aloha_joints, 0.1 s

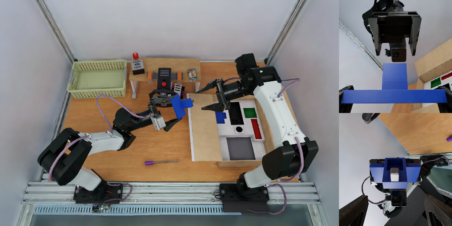R joints 10 87 92 -78 -60 62, 261 -108 322, -1 88 -48, -68 -36 -65, 60. L joints -38 86 31 72 36 33, 247 -16 289, 24 -94 24, -66 -34 -67, 84. Camera -167 3 961, 50 0 -86, 0 -100 0
[-0.665, 1.497, 0.550, 1.255, 0.635, 0.576, 0.91, 0.182, 1.515, 1.613, -1.365, -1.042, 1.089, 0.65]

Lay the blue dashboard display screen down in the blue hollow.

[-0.665, 1.497, 0.550, 1.255, 0.635, 0.576, 0.74, 0.247, 1.482, 1.539, -1.202, -1.012, 1.211, 0.64]
